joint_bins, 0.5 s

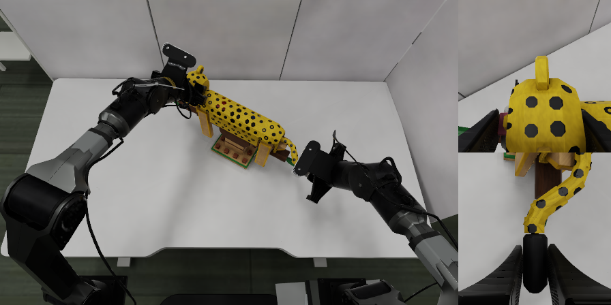R joints 14 75 -45 9 38 -54, 286 -206 177, 42 24 -87, 83 -48 27, 19. L joints -23 107 -89 -2 27 9, 496 93 231, 67 -32 -67, -48 -88 -6, 61. Camera 4 -2 856, 43 -1 -90, 2 -100 2

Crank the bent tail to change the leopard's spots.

128 128 128 128 128 129 34 128 128 128 128 128 128 54
